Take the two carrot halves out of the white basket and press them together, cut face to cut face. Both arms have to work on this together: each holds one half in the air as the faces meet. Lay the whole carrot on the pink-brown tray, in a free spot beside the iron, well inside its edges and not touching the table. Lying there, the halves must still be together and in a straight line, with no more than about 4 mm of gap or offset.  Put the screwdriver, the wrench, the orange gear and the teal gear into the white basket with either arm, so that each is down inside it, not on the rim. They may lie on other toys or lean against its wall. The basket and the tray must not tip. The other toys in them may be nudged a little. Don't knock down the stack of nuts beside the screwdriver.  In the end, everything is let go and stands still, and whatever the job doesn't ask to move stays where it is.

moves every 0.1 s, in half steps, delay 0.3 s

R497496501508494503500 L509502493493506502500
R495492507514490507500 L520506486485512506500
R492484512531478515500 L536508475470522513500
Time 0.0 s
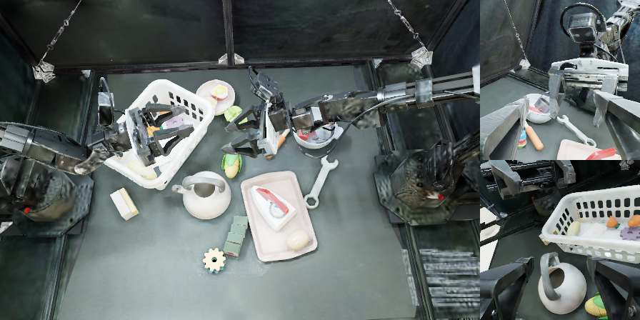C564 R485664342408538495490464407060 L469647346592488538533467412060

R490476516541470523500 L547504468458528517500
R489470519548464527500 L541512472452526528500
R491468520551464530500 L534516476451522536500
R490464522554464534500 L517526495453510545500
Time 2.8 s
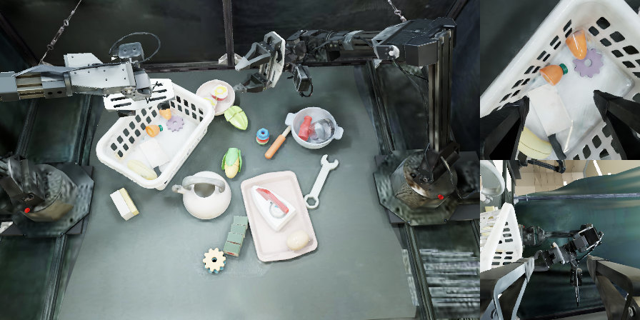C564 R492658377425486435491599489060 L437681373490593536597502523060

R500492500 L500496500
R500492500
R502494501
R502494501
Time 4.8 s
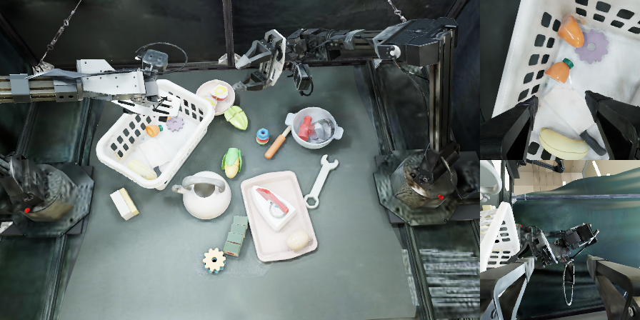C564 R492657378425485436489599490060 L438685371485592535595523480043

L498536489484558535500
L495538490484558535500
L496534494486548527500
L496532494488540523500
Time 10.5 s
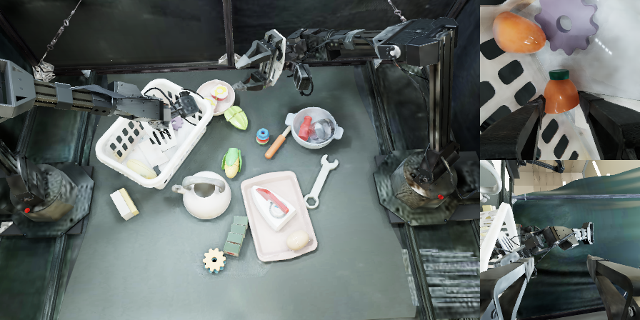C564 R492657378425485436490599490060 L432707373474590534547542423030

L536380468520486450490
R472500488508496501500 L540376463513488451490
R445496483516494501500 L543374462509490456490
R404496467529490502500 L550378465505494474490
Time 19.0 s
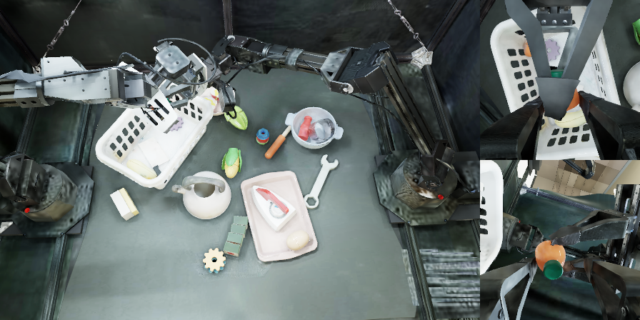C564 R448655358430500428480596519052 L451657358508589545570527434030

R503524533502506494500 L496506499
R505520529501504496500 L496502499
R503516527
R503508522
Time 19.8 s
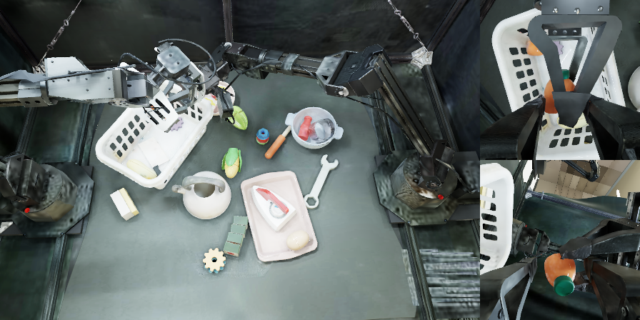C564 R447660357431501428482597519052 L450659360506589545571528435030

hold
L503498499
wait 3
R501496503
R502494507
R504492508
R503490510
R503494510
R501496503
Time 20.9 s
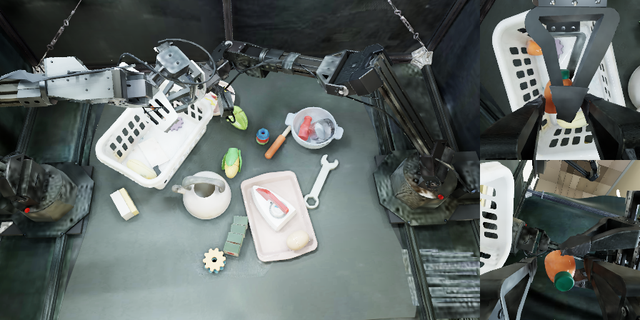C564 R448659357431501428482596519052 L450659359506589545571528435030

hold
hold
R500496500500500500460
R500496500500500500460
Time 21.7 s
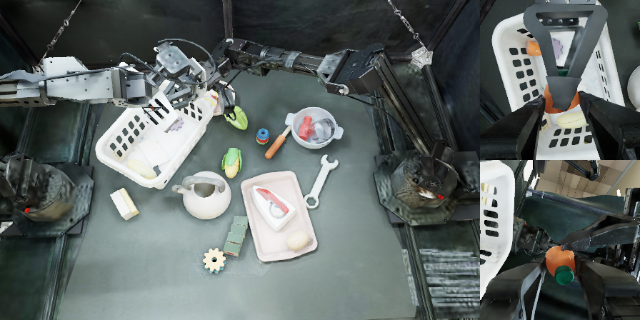C564 R448659359431502428482596519030 L450659359507589545571528435030

R501496498
R500496500
R500496500
R500496500
R500496500
R500496500
R501496498
R500496500
hold
R500496500
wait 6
L500500500500500500522
L500500500500500500522
L502498501500500500514
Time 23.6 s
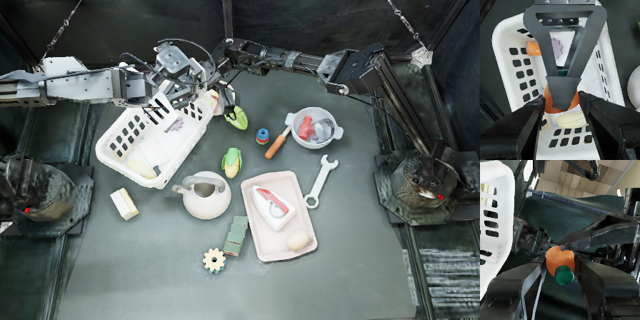C564 R448659359431502428483597519029 L450658359507589545571528435030

hold
hold
hold
hold
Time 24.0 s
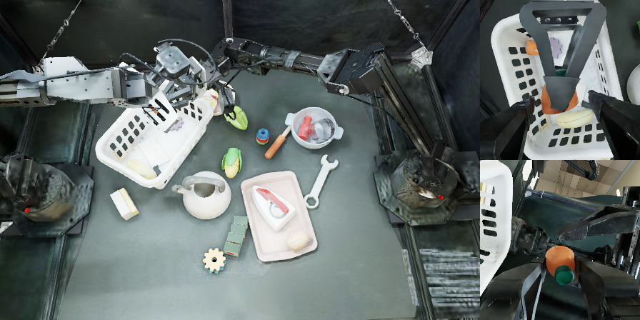C564 R448658359431502428482596519029 L450659359507589545571528435049

L499478491
L498458480
R516488501492502506490 L499444472
R530476504483504513490 L498438470
R553462506469512521490 L496454480
R569458507459518526490 L500474489
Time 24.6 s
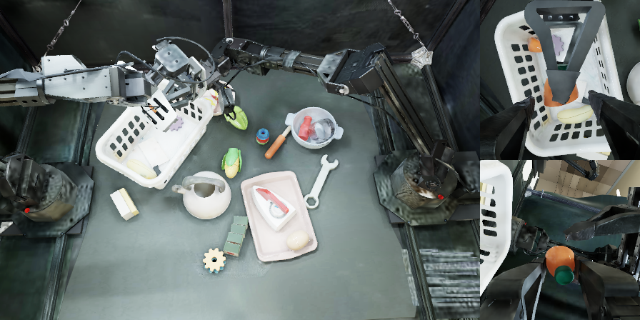C564 R448658358431501428482596519029 L449655358505589545571529436049

R580464500454526524490 L499484497
R583474493450530521490 L501486498
R585486487451536513490 L499510510501490492500
R588494480451538506490 L497530522502478488500
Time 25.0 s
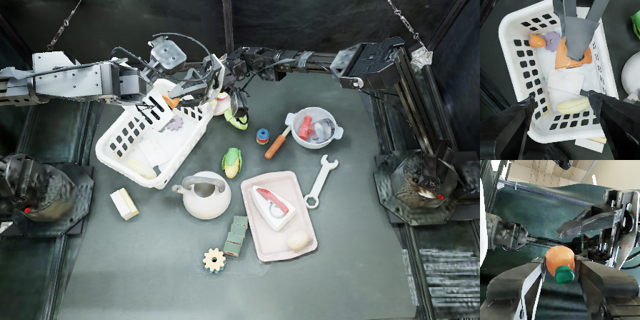C564 R456652359428483433471595506029 L449650354505589545571529435049

R589504469454542497490 L489560537503458484500
R592512466455544489490 L485580550505444480500
R597518466459548477490 L484588554503438478500
R600526463464548470490 L485592554503436478500
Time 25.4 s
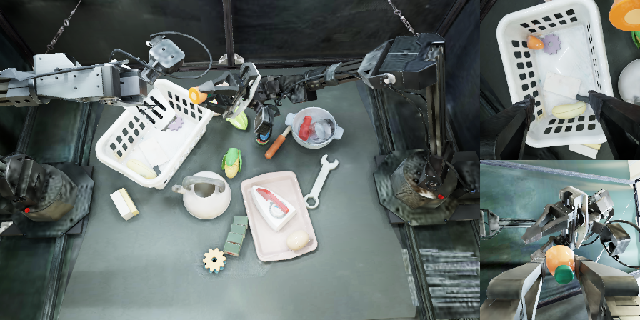C564 R474646358418456462458590485029 L450653356506589546577525442049

R602532461471544462490 L484592552503434478500
R602540461474542459490 L483592549505434479500
R593544464480534459490 L483592549505434479500
R586546464483526462490 L483592549503434478500
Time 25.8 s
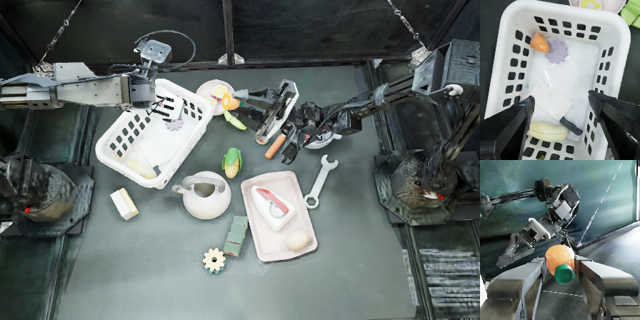C564 R491644352409459499461589476028 L448666365501587549597512477049

R567546472489516471490 L480596552503436478500
R551542475495506479490 L478600552503438478500
R526540486497502484490 L480588546502448482500
R508534490500500489490 L481572538500458487500
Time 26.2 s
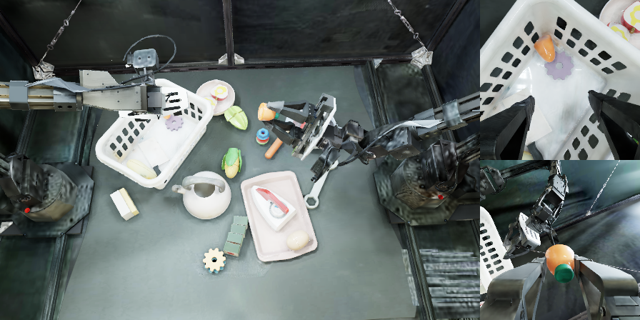C564 R508645346405476522471592473028 L446681373495586551598495519049

R497534490501498490490 L482546521500476494500
R493532489503496491490 L485524507500490500500
R493532489503496491490 L487514502
R493532491503496491490 L487512500
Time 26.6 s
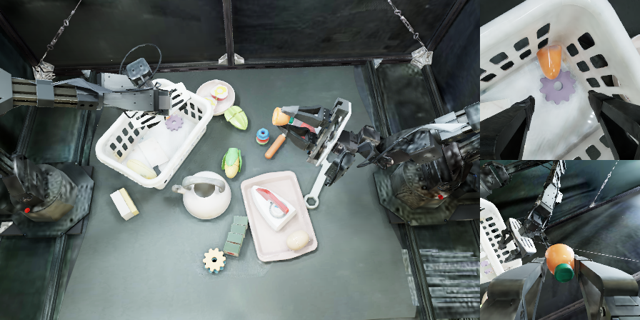C564 R514646345405480526473591470028 L445694380491586550586482548049

R494524492503498492490 L487510500
R496516494 L488510498
R498510495 L492506499
R498506499 L494504500
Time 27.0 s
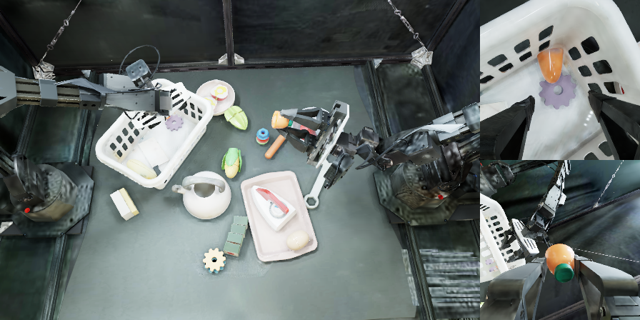C564 R513648344405483525475592471028 L445696381490586550585481549050

L495502502
hold
hold
hold
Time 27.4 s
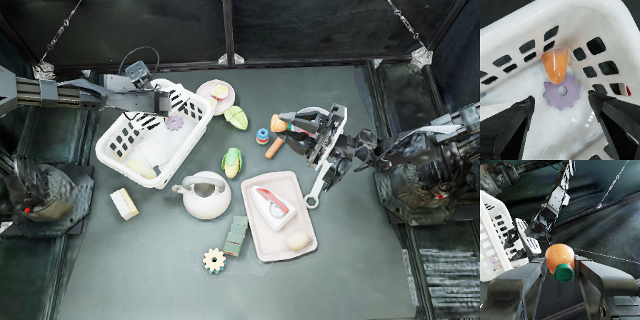C564 R513650344404484524477593471028 L444696381489586550585482550050

hold
L497510508499498502496
L494524513501496503500
L493528521503496503500
L492530523502496505500
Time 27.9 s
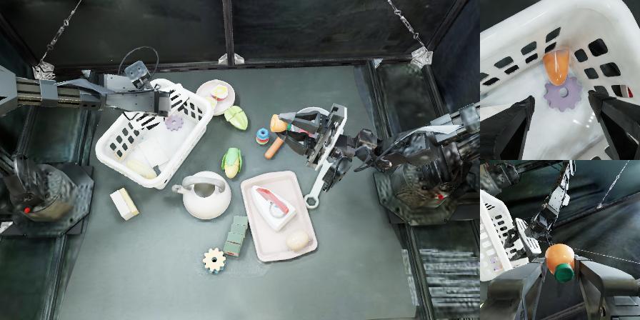C564 R513650344404484524477593471028 L443697381488586549585483550049

L494528523
L497528520
L499524516
L497522514
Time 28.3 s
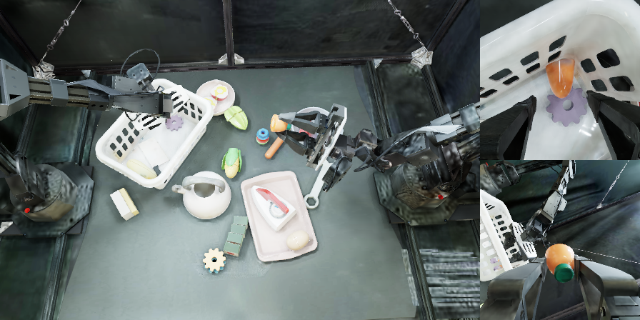C564 R513650344404484524477593471028 L441702384485585550584484552046

L499516510
L499512508
L497510508
L498508506
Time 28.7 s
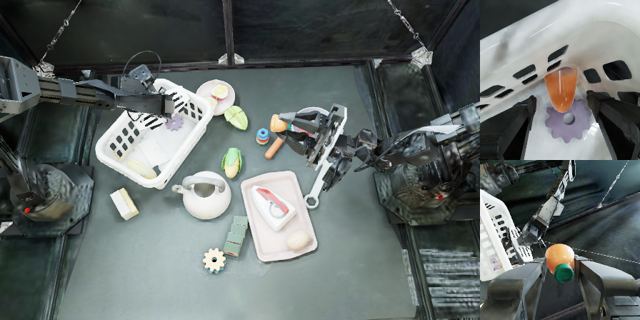C564 R513650344404484525477593471028 L441706387484585550584485552046

L501504504
L501502504
hold
hold
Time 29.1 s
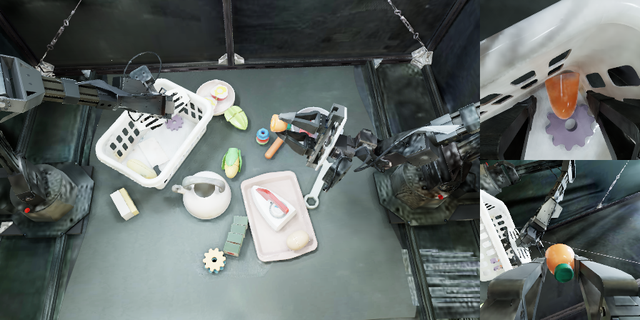C564 R513650344404484525477593471028 L440708388484585550584485552046

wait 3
R488490492493496495490 L499498502501500498469
R474478483487494494490 L500498500501500498469
R478478484489496496490 L500498500501500498482
R488482487494498500490 L501498498500500500489
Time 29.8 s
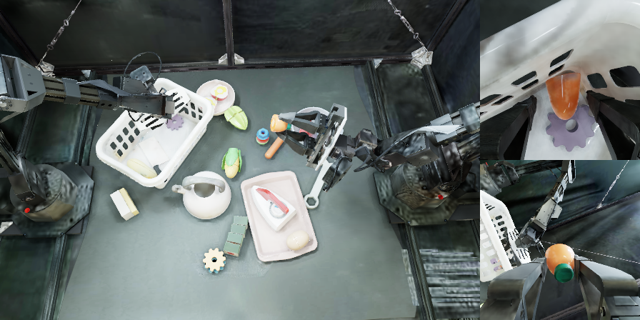C564 R513650344404485524478593471028 L440708388485585550584484552040

R495488496 L503498499500500500489
R497488497 L501496498500500500490
R497486497 L505480487
R497490497 L508462477
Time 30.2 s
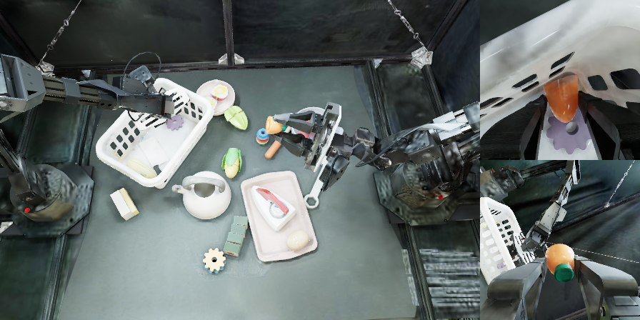C564 R510649342403489524482592466028 L440709389485585550584484552027

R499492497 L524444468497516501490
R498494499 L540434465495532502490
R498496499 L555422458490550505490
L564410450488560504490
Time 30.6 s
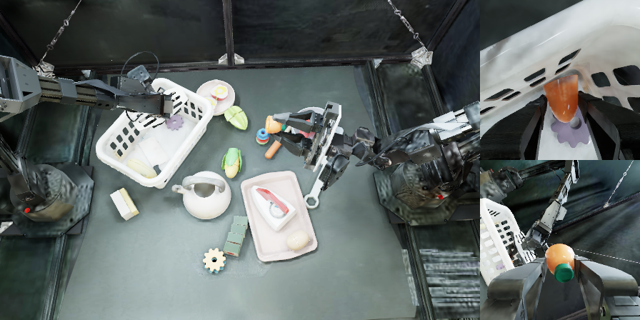C564 R510648342403489524481592465028 L440706386483585549584486553027

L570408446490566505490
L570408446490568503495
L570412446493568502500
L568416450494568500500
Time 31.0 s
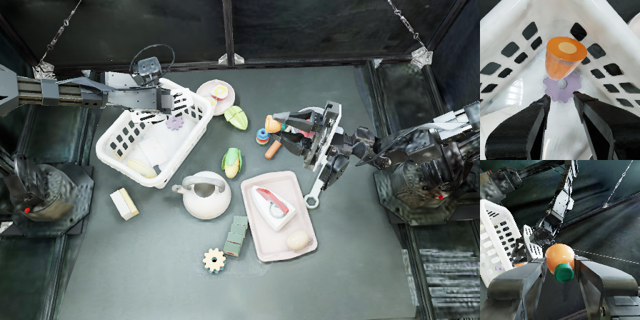C564 R510647342403489523481592465028 L447694379493588547597494525019

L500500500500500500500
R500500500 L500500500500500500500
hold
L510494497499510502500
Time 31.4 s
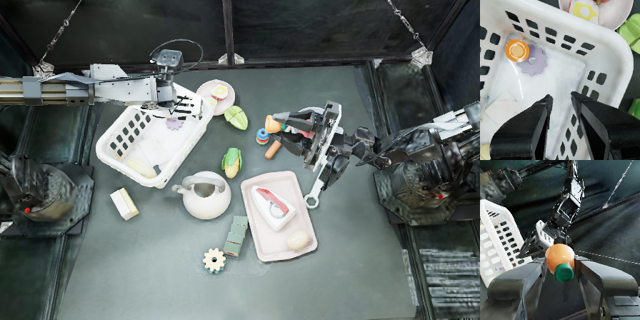C564 R510647341403489523481592465028 L456682371506590542599499488016

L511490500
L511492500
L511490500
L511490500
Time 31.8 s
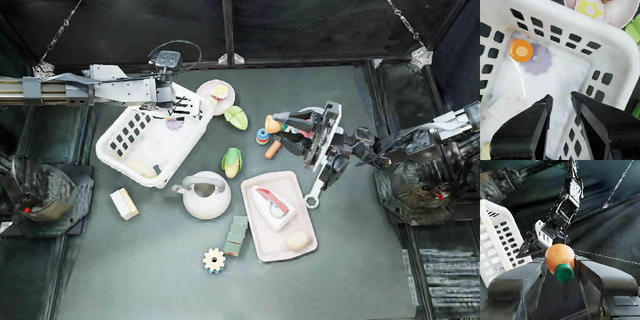C564 R510647341403489523481592465028 L455683371504591542599500489016

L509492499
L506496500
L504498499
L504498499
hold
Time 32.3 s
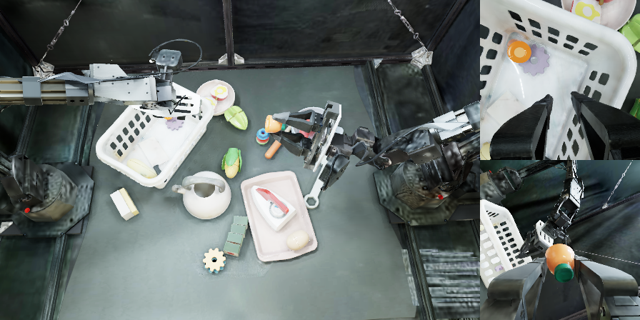C564 R510647341403488523480592465028 L455683371505591542599500488016

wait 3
L489512507500490500500
L476522513502480501500
L462536523503462499529
L451548532504450501529
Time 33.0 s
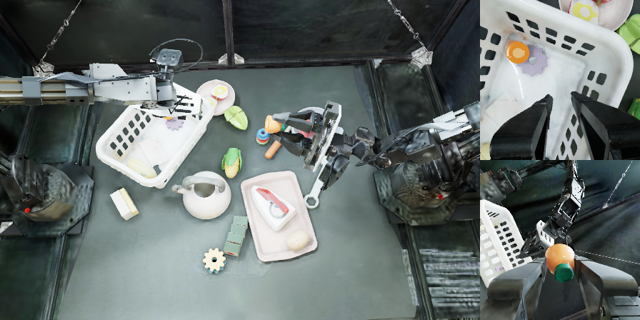C564 R510647341403488523481592465028 L456682371506591542599499488016

L447558537506442502517
L447562537508440503500
L455556531508450503500
L463548527506460502500
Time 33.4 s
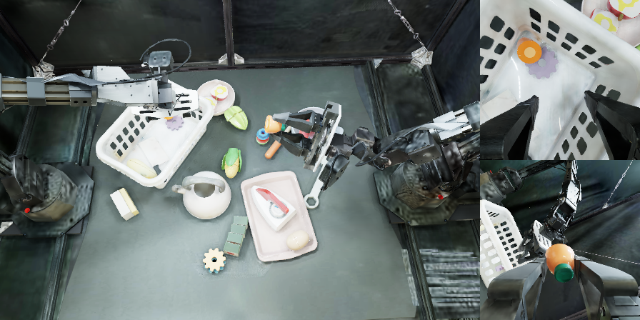C564 R510647341403488523481592465028 L452686374499589545599496511043

L471534515503478503500
L478522509501490504500
L483514505501496504500
L484512503
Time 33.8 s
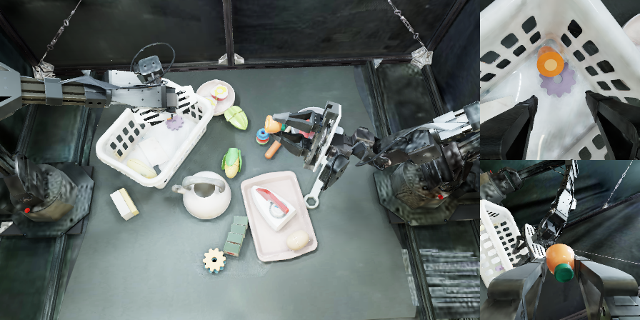C564 R510647341403488523481592465028 L448693379489588547593493536044

L484512503499496504500
L482512502499496504500
L489508502
L492506499
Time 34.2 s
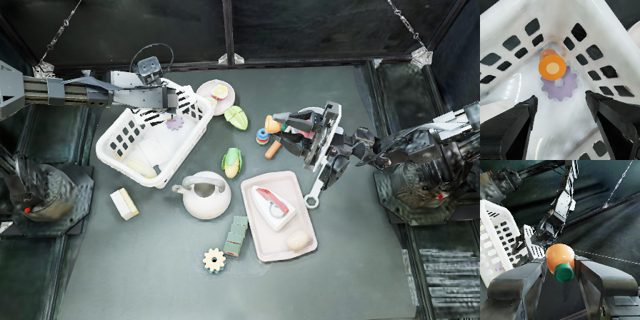C564 R510647341403488523481592465028 L447695380487587547592493539044

hold
hold
hold
hold
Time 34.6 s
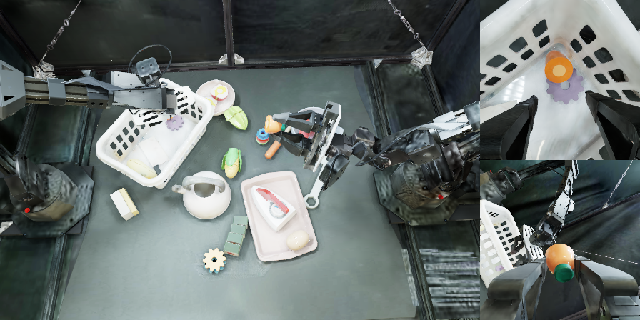C564 R510647341403488523481592465028 L445696380485587546591494540044

L497512509509510505500
L494528517516520510500
L495538521516522510500
L497542522513520506500
L499538521507514505500
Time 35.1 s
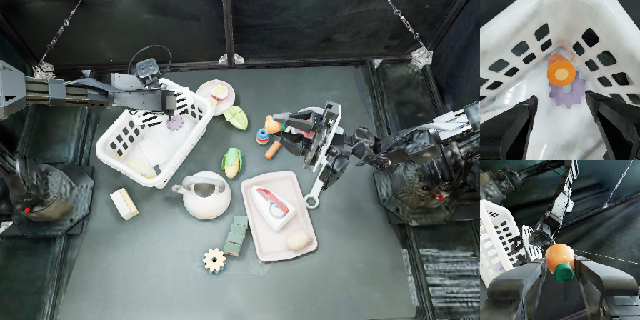C564 R510647341403488523481592465028 L444697381485586548592495539044

L498532518504506501500
L497522516
L497516514
L499510508
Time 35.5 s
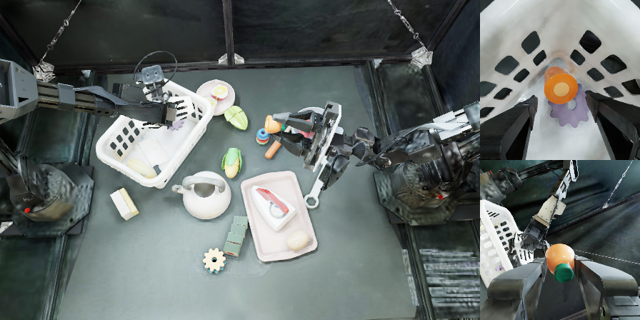C564 R510647341403488523481592465028 L443704385487582556596496528044

L499506504
hold
hold
hold
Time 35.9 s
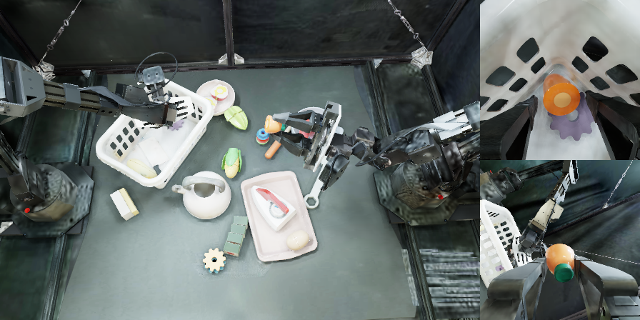C564 R510647341403488523481592465028 L443707387487581557596496528044

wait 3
L500500500500500500473
L498500499500500500473
L498500499500500500484
L501498498500500500487
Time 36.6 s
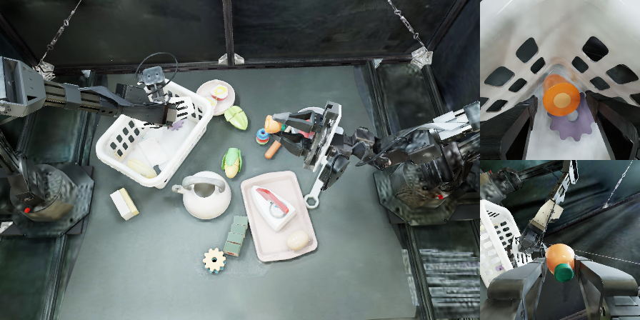C564 R510647341403488523481592465028 L443707387487581557596496528039

L501498498500500500487
L500500500500500500488
L501476490
L505452479
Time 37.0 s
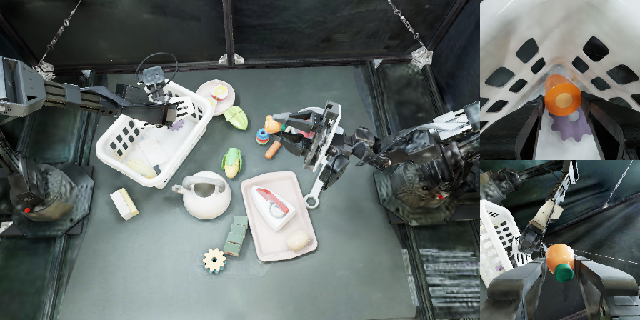C564 R510647341403488523481592465028 L443707387487581557596496527030

L503434473495510507490
L506428470492522512490
L509440475483536519490
L507454479478546528490
L510466482473554529490
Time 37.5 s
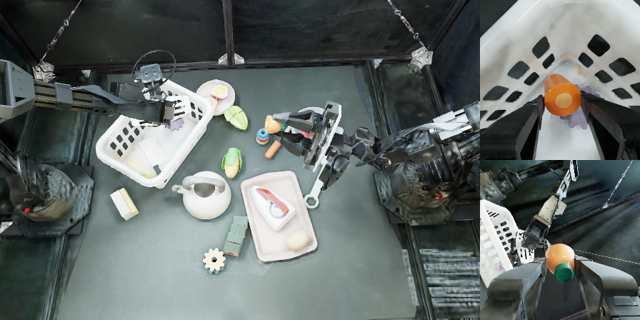C564 R510647341403488523481592465028 L441701384484582555597502525030

L510472482474554527490
L512476485472554524490
L512478485473556522490
L512482485473556518490
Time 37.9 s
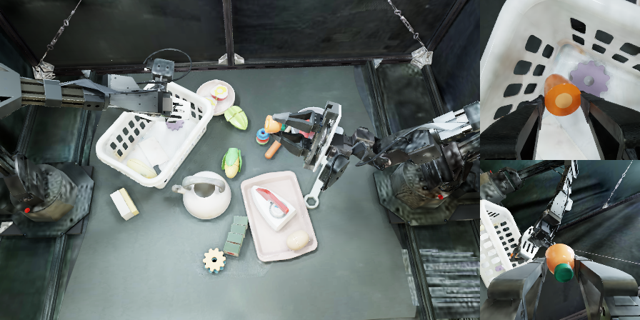C564 R510647341403488523481592465028 L440696380483587547597523493030

L512486485473558516490
L515488488472558514490
L517490487473560512490
L517494487474560508490
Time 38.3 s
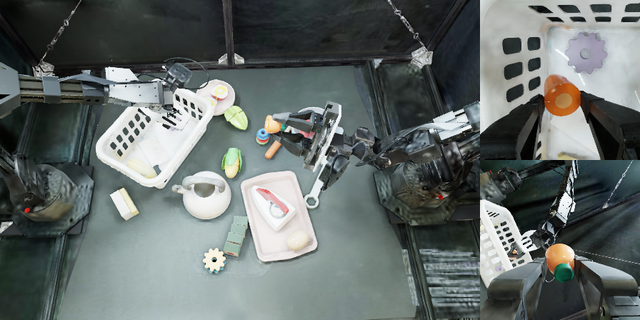C564 R510647341403488523481592465028 L440695376482591538584534458030

L517500487473562505490
L517502489473562503490
L518504489474562502490
L519506488475564500490
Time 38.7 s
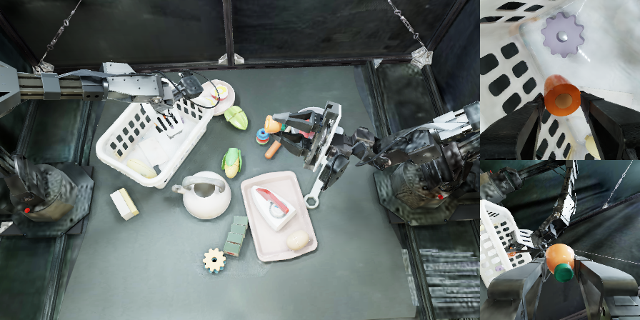C564 R510647341403488523481592465028 L440696373483595527556532424030

L519510488475564498490
L518514485478564497490
L516518484479564495490
L512518483480552495490
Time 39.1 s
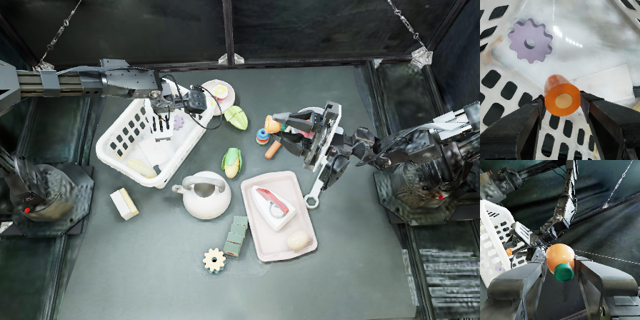C564 R510647341403488523481592465028 L442698370488598514513516402030

L509518486485540495490
L510514489489528494490
L509510493493520495490
L506508496495510496490
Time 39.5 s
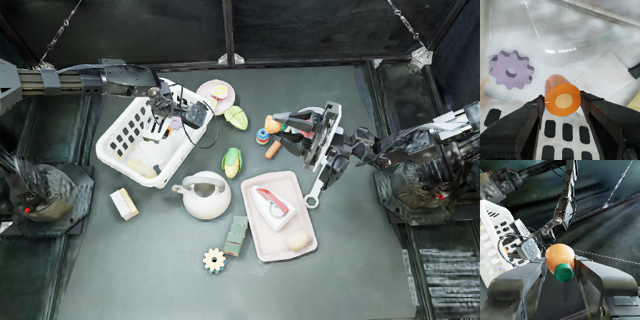C564 R510647341403488523481592465028 L443700368493600505476503403030

L505504498
L504502499
L504500499
L505500498
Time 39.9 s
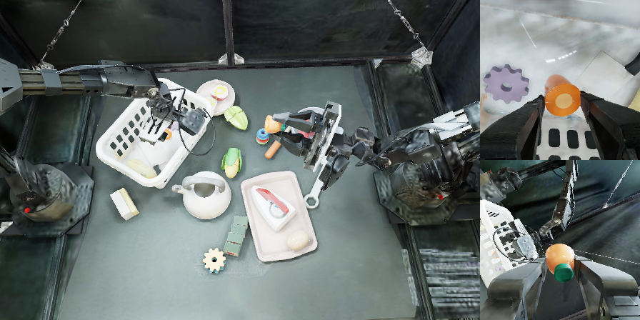C564 R510647341403488523481592465028 L444702367495600502465500406030

L504500499
L504500499
hold
hold
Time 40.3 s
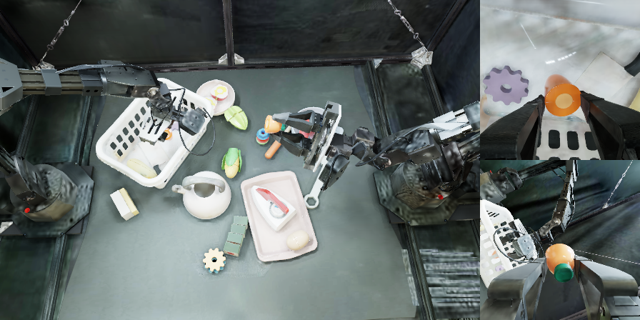C564 R510647341403488523481592465028 L444702366495600502465500406030

hold
L504508499500502500507
L507516498501502503500
L511518498
L517516493501500498500
L525512490498500493500
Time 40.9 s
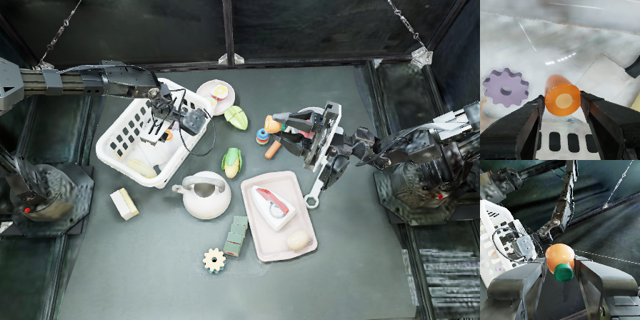C564 R510647341403488523481592465028 L444702366495600501465500406030

L529506489498500489500
L532508488494500485500
L534510487495500483507
L531512485494500481500
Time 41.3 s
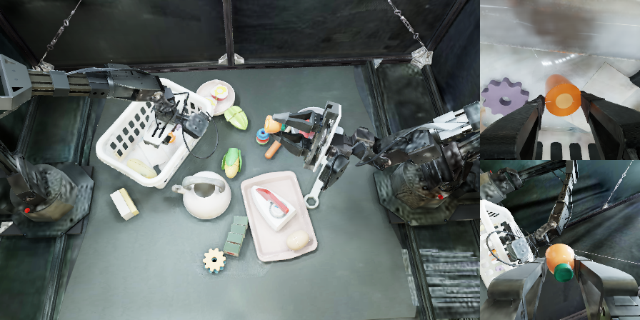C564 R510647341403488523481592465028 L446706366496600501465499406031

L526516486490500480500
L524518487488500468507
L522520486483498458500
L517520489483498458500
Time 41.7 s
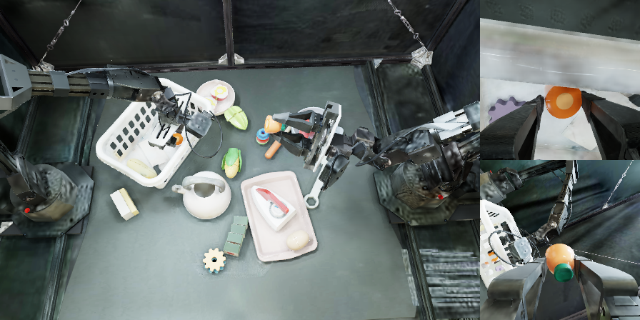C564 R510647341403488523481592465028 L451706365505600499465500406032

L508516488482496460507
L502510488485496471500
L499506491488492481500
L502500494492494487507
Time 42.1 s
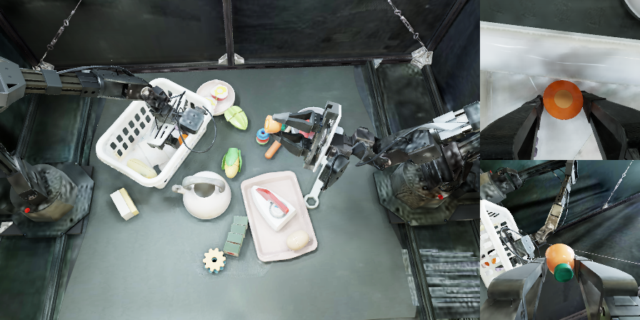C564 R510647341403488523481592465028 L456709364531595489462502407033

L501500496494496487500
L501498496496498492500
L499498496
L498498495498498499517
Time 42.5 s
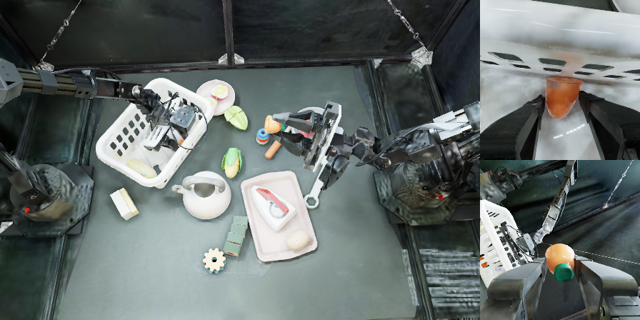C564 R510647341403488523481592465028 L456710362541590484464500407030

L499498496498500499518
L499498497500500500511
L499496497
hold
